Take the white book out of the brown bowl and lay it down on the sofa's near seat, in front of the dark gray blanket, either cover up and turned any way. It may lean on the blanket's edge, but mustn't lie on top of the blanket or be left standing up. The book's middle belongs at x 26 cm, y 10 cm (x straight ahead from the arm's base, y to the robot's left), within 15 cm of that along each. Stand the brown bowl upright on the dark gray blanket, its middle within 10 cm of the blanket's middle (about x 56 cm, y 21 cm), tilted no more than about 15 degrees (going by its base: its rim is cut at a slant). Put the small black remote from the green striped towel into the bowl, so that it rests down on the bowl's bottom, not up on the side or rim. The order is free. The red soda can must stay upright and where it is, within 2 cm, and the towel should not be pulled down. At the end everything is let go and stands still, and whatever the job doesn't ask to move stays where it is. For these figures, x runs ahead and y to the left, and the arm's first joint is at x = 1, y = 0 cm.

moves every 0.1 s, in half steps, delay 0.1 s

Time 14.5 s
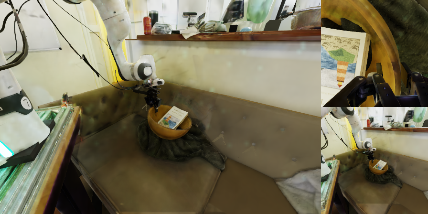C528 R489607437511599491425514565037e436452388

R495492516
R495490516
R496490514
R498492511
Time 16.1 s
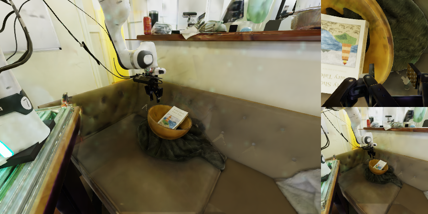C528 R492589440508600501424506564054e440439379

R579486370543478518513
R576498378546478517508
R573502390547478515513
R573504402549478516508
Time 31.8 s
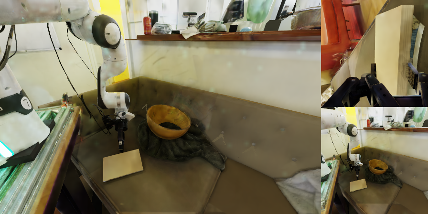C528 R445632377515548414482587546048e439487391

R515410559506500499500e494416510
R540378546512498496500
R559356537520494494500
R569342526525492490500
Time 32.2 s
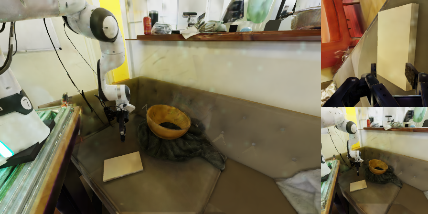C528 R447622387516550415484587547048e437479392

R570340520530492490500
R570346516532490490500
R571350514535488489500
R570356516535488489500
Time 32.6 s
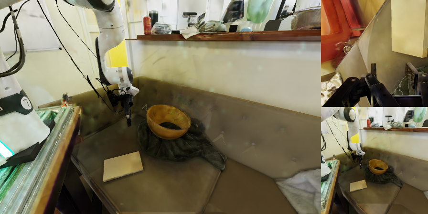C528 R458599394521557420487582556048e438456388

R568358519535486489500
R567360525535486489500e473346419
R565360531535484489500e466358415
R567362537535484489500
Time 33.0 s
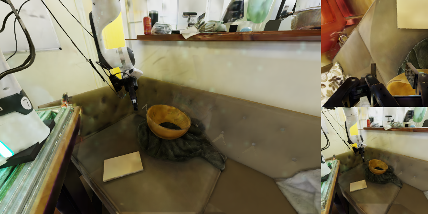C528 R469578399527566430490575566048e437435379

R567362540533484488500
R571364542533484488507
R572368543533484488507
R573370545533484488510
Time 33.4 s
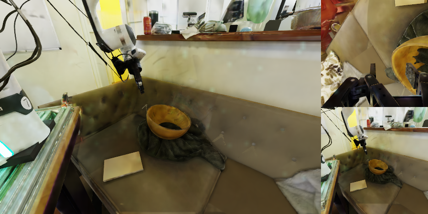C528 R478556407533573440491566575053e431419369

R572370547533484485500
R573370550533484485508
R570372553533484485500
R571372556530484486508
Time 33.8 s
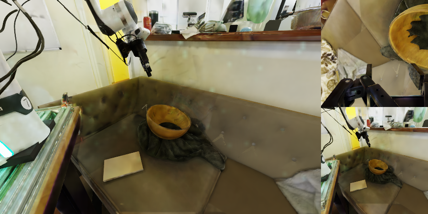C528 R489536415540578453492555583062e426410359

R575372558530484486500
R577370562530484486507
R578370567531484484500
R580370569531486484508
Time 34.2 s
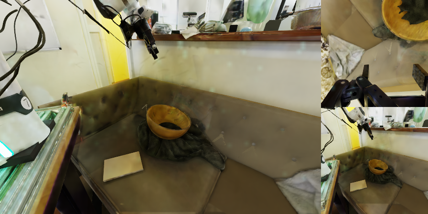C528 R498516423547581465490544589070e421404351

R580372571530486486505
R584374573530486486509
R586376577530486486505
R589380581530488486510
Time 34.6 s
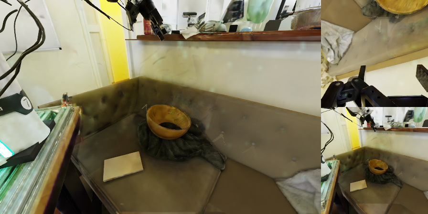C528 R508496432554581479489532594080e419401346

R589382584532488487505
R593388589532488487505
R599394595532486487500
R607408604532486487500
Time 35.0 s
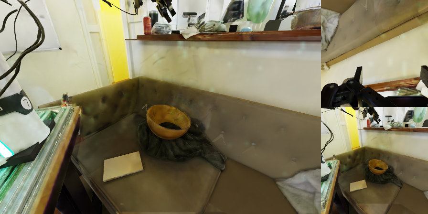C528 R519476442561579493486519597088e420402346

R615422614532488487500
R621446623529488487500
R626466630528488489500
R620484624525488490500
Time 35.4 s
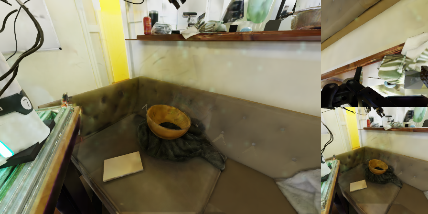C528 R532463455566575507483507598088e425405350

R616492617524490489500
R600496600520492491500
R586494584518492490500
R562492562514492492500
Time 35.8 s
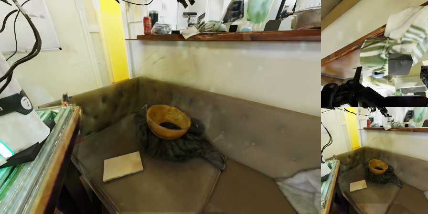C528 R545461468568572515480498598088e434413358

R544492544510494495500
R531494529508494495500
R524494522507496497500
R520496517505496496500
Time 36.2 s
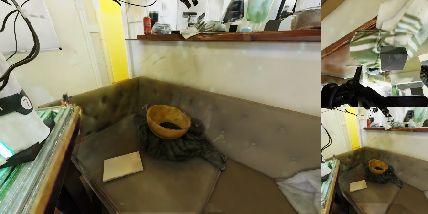C528 R549461473569570518479496598088e438418362

R517498515505496496500
R515502514504496498500
R512504507
R510502504
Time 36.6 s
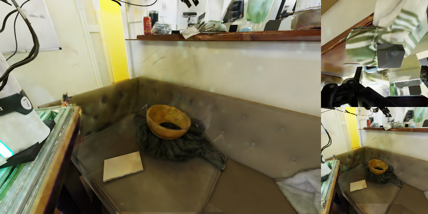C528 R551460474569569520478494597088e439419363

R504500500
hold
R496496500
R496498500
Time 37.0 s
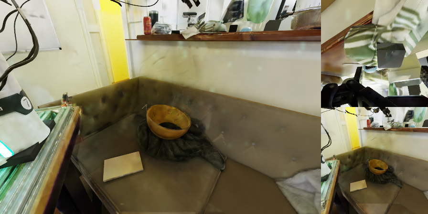C528 R552461475569569521477494597088e440420363

R497500498
R498500496
R499500494
R499500494
R499500494
R499500494
R507512504494502491500
R516524512491504485500
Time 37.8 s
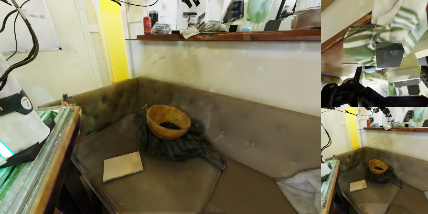C528 R552461475569569521477494597088e440420363

R531542522487508480500
R544556532488510478500
R551554532492510483500
R556546528497510489500
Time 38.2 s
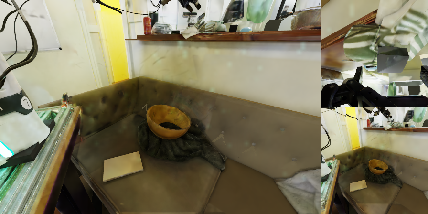C528 R555466476575565516477502597088e441424366

R551530520501508491500
R547516515501508494500
R532504513501506494500
R519498512501506494500
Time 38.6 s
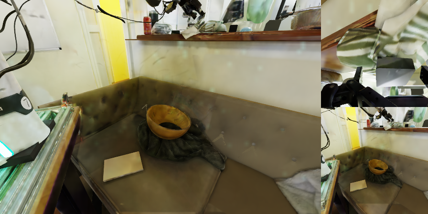C528 R562473478576563514479504598088e445431371

R511496509500504496500
R506494506
R504494505
R504496505
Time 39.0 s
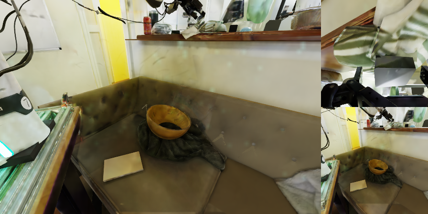C528 R563473479577562514479503598088e446434372

R502498504
R502500504
hold
hold
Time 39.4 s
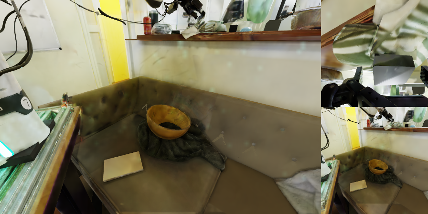C528 R563472480578562513480504598088e446435373

hold
hold
hold
hold
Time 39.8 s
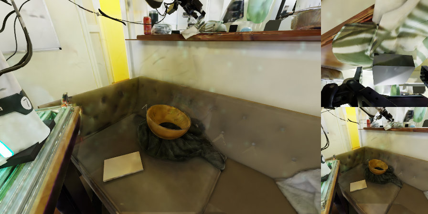C528 R564472480578561513480504598088e446435373

hold
R501504498503506499500
R504506498506510499500
R503506499506510499460
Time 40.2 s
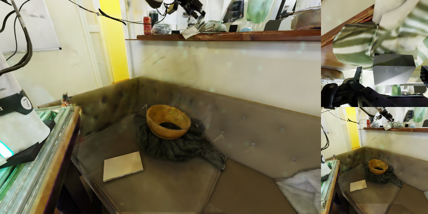C528 R564472480578561512482503598088e446436373

R502504501503506499460
R501502503503502499460
R501500503501500498460
R502500501500500500460
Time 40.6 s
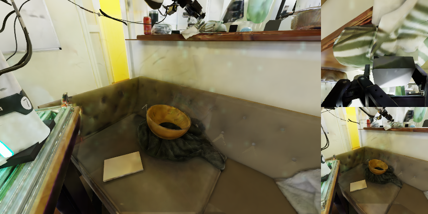C528 R564473479579561511485501599062e445436374

R502500501500500500460
R502500501500500500460
R502500501500500500460
hold
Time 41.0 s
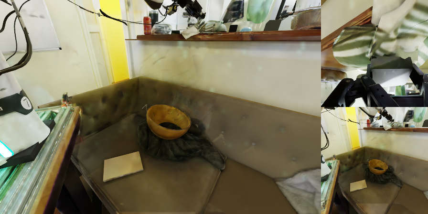C528 R564473479579561511485501599059e445436374

hold
hold
hold
R497478498
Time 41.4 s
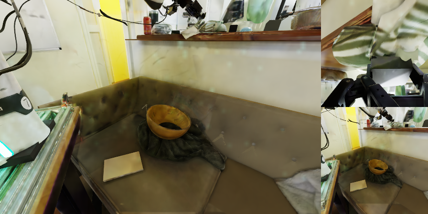C528 R564473480579560511486501599059e445436374

R492456495
R482436484
R469422474
R447418453
R426418433497496505490
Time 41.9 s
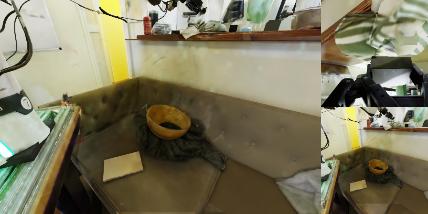C528 R564465479580559511487500599059e444434373

R432446439496496507490
R442472450496496507490
R455498463496498507490
R466514474497498505490
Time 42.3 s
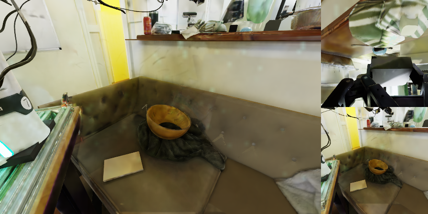C528 R559455474580558511486500599059e440425368

R474516481499498506490
R477510484
R481506486
R483510489
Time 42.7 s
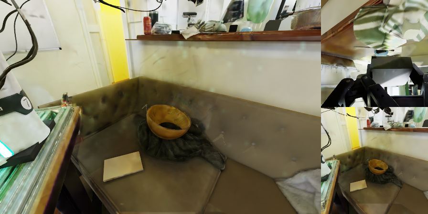C528 R557455472580559510487501599059e439422366

R488518493
R495524497
R502522501
R505514503
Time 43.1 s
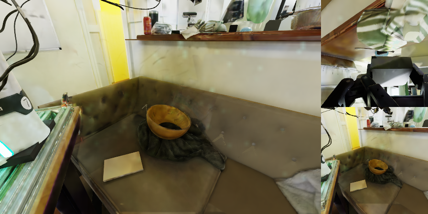C528 R555455470579561511486501599059e437419364

R504504505
R504498505
R503496507
R503496507
R504496505
R504496505
R504496505
R504496505
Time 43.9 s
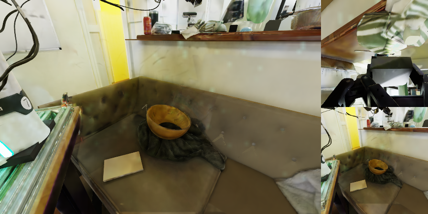C528 R555457470579561511485501599059e437419364

R504498505
R504502505
R503504502
R503504502
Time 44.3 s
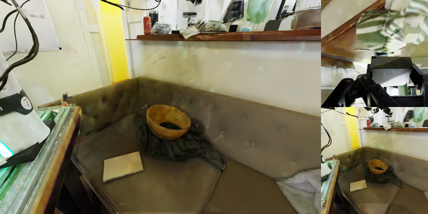C528 R555456471579561511485501599059e437419364

hold
hold
hold
hold
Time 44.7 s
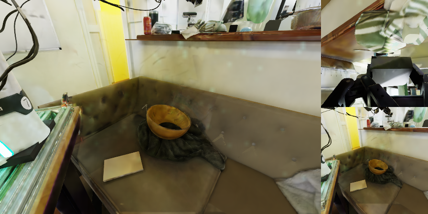C528 R555457471579561511485500599059e438420365

hold
R498500496
R498502496
R479504480498498503490
R463506465496498507490
R431510433493496515490
R401512405493494522490
R376518378491492525490
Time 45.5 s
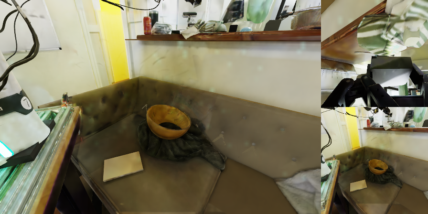C528 R553458469577563511485501599059e436417362

R361522359490490527490
R362552355490488531490
R366578355490488531490
R387612371492486532490
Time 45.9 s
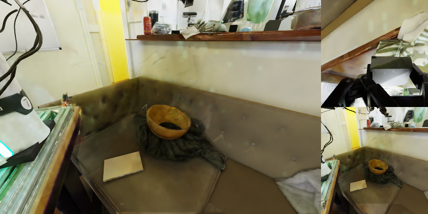C528 R538461455567574510482502598059e427406351

R405636384493486531490
R427654405494486529490
R442660419495488527490
R457662433496488526490
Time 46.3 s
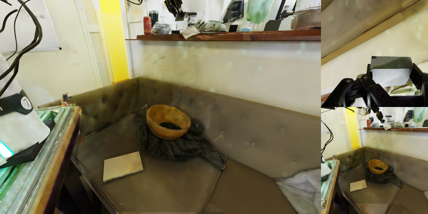C528 R526479441553584509477504597059e421401342

R467660444498490527490
R474660451499490525490
R481662455499490525490
R483664459499490525490
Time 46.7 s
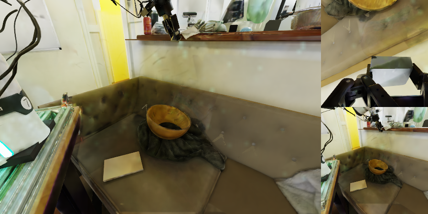C528 R521503433540591507473504596059e425402343

R485664460499490525490
R486662463499492525490
R487660464498492522490
R487660468498492522490
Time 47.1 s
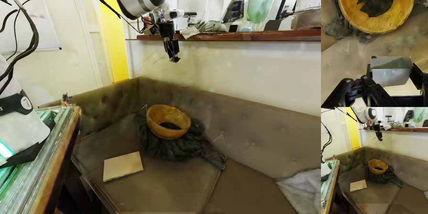C528 R519528427527596505469504595059e433407348

R486660473499492521490
R489662479501494517490
R495662485502494515490
R499658494504496509490
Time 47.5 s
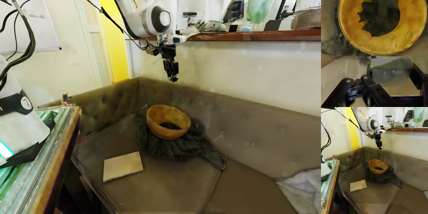C528 R516552422516599503465503594059e444416352

R503656502506498506490
R507640504
R511626505
R512600503e531570538
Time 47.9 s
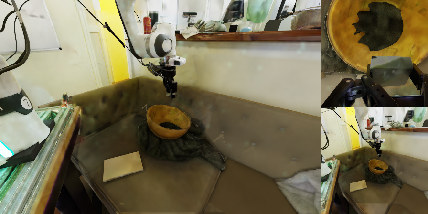C528 R515574421510599504465500594059e453428358

R514578504e518558535
R511546505
R507520507
R507502504
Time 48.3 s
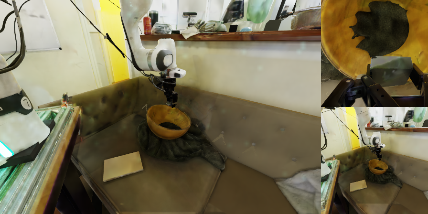C528 R516587421510599504464500593059e457437362

R506494501
R506494499
R500496496
R498498496
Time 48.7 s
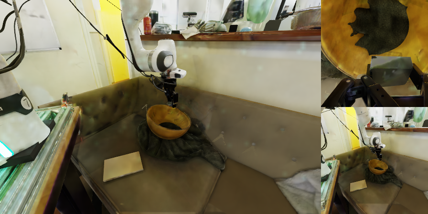C528 R517587422512599505464500593059e457438363

R493498496
R492498495
R492498495
R493498496
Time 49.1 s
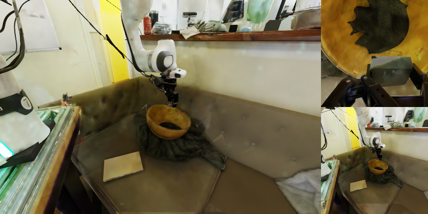C528 R517587422512599505464500593059e457438363

R496496495
R498496496
R499494497
R498494499
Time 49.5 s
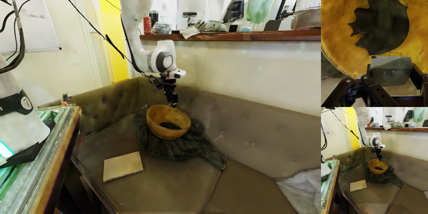C528 R517587421512599505464500593059e457438363

R500496500
hold
hold
hold
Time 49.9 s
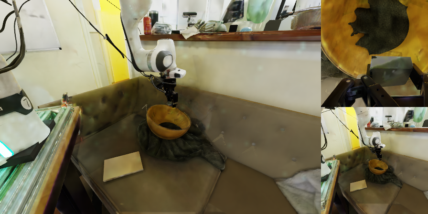C528 R516587421512599505464500593059e457437363

hold
R500520500
R500538500
R500570500
R503600502
R508630505
R514648511
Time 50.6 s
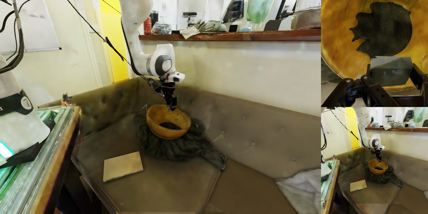C528 R515593419511599504464500593059e458441364

R520654517
R523652519499500497490
R524628522
R524602522
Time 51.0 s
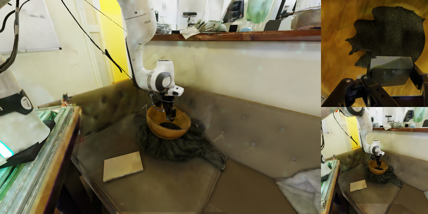C528 R514612418510599504463500593059e462455368

R523576524
R521560520
R520550517
R517544515
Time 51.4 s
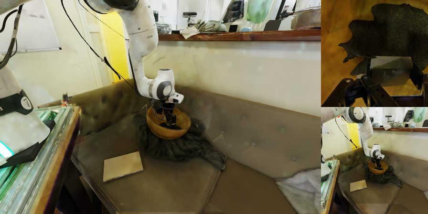C528 R515621419511599503463501593059e463465370

R513536513
R511530512
R510524511
R510522511
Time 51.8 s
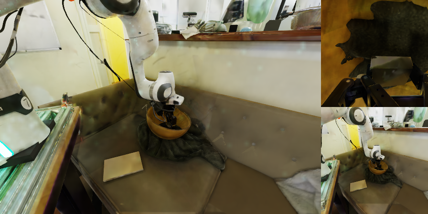C528 R516623419511599503463501593059e463467370

R510520511
R510520511
R506520509
R506516506
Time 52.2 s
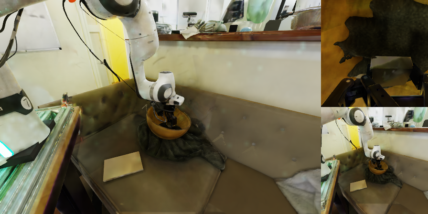C528 R516624420511599504463501593059e463469370

R502510504
R503502502
hold
hold
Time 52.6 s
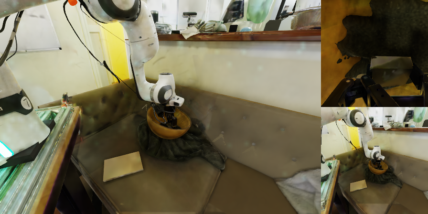C528 R517626421512599504463501593059e463471371

hold
R497500498
R497500498
R497500498
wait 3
R497500498500500500522
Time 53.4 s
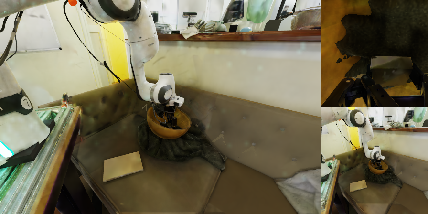C528 R517626421512599504464501593059e463471371

R498500496500500500522
R497500498500500500522
R497498498500500500515
R498498499500500500506
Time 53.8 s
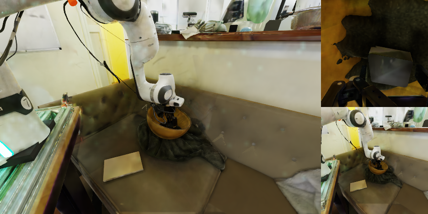C528 R517626421512599504464501593078e463471371

hold
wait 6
R498470499
R500444500
R498398499
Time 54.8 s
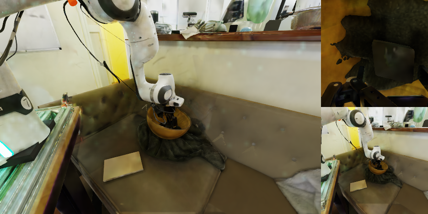C528 R517626421512599504464501593081e463470371

R498358496
R494330494
R486316489
R480314483496500507500
